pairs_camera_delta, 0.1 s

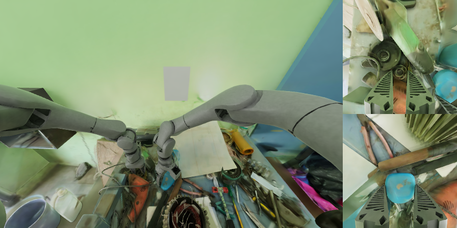R -35 405 650, -2 83 55, -70 38 -60, 98. L -209 387 685, 0 82 57, 100 -2 3, 48. Base. Camera 703, -1 -86 -51

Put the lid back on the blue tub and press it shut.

R: position x=+1 y=-1 z=-1 rotation rx=-0.1 ry=+0.0 rz=+0.0 grip=-23 | L: position x=+0 y=+1 z=-1 rotation rx=-0.2 ry=+0.0 rz=-0.1 grip=-7
